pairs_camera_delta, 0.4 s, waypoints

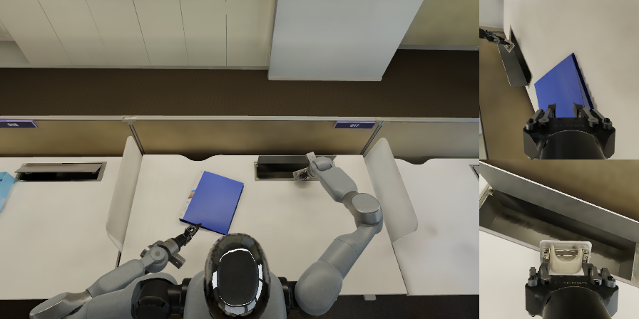R 366 96 1553, -3 21 98, 94 -33 10, 61. L -198 329 1333, 46 -23 86, -45 77 45, 34. Camera 1502, 3 -57 -82

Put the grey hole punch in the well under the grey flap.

R: position x=-82 y=-26 z=+28 rotation rx=+7.9 ry=+2.5 rz=+19.4 grip=-16 | L: position x=+0 y=+0 z=+0 grip=+1
